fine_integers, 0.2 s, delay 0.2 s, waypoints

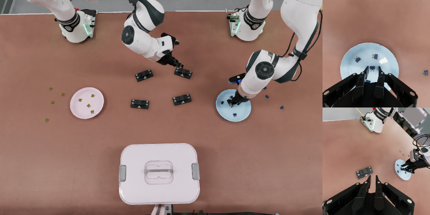R 316 95 147, -12 60 -79, 68 63 38, 18. L 476 396 19, -1 0 -100, -34 94 0, 35. Camera 869 28 1034, -35 -3 -94, -1 100 -2
31562,9510,14744,-9335,-25155,-7831,1829,47555,39552,1872,5396,-30899,-26,3532

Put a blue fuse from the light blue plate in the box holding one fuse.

31526,9477,14705,-9540,-25072,-7757,1776,48105,39269,1628,5369,-30905,-35,3500
